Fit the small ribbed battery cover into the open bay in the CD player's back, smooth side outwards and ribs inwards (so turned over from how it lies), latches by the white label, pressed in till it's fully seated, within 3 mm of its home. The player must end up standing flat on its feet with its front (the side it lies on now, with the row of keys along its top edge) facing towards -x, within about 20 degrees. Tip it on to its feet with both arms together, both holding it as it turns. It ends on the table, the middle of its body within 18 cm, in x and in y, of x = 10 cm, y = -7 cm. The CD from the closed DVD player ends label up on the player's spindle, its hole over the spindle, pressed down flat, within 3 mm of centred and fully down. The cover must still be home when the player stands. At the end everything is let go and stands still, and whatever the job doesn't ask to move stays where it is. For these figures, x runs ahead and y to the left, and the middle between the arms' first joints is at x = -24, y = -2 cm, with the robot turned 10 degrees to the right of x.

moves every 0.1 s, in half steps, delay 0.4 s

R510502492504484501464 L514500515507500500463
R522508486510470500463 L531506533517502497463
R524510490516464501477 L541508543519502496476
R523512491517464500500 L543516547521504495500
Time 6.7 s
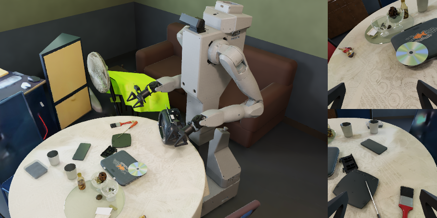C534 R441790684422535448444498583089e577781768 L514790579423535446456532584089e652778660

R523510491516462501500 L542514545521504495500
R523510491516462501500 L541510543521502495500
R523510491516462501500 L540510544519502496500
R524510490516464501500 L540512544521502497500
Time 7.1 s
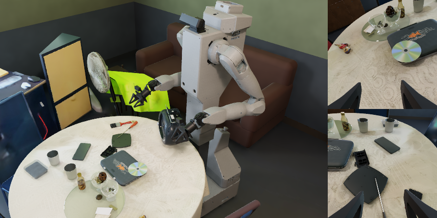C534 R445790680433538436429494570051e570780777 L518789584423539450457525587049e655776663

R521510487516464501500 L542514545521502495500
R521512487514462500500 L542512545521502495500
R518512491514462500500 L539510546521504495500
R517512492515464503500 L540510544521502495500
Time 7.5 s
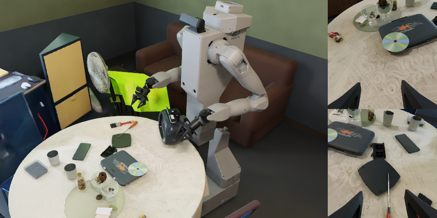C534 R451790678452544424413487548052e557776791 L525789591422546457458514590050e661772669

R518510491515464503500 L536510546519504496500
R518510491515464503500 L534512550519504496500
R513508492515464503500 L534514550521504495500
R514508490515464503500 L534514550521504495500
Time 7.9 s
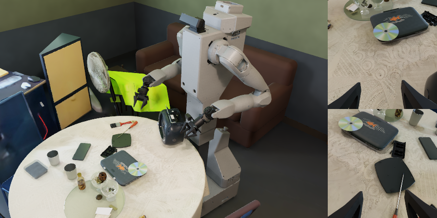C534 R456792674473551419404484522052e542772800 L532789598423553464460503592050e666766675

R511508491515464503500 L528514551521506495500
R511508491514464505500 L527514552521506495500
R510506492514464505500 L523514555518506495500
R510506492515466503500 L522514556518508495500
